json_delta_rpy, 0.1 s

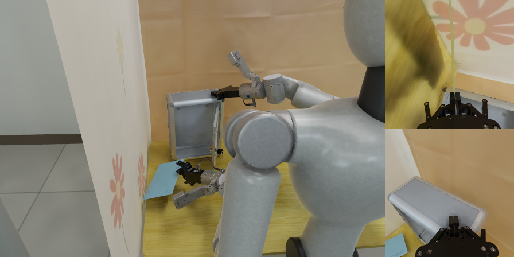R 564 234 296, 63 69 -36, 74 -67 0, 0. L 368 368 78, 67 65 -36, 19 33 93, 1. Camera -440 351 804, 83 -3 -55, -4 -100 0

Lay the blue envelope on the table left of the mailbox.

{"left": {"position": {"x": -1.0, "y": 1.1, "z": -2.4}, "rotation": {"roll": -0.7, "pitch": -0.3, "yaw": 0.6}, "grip": 0.00}}
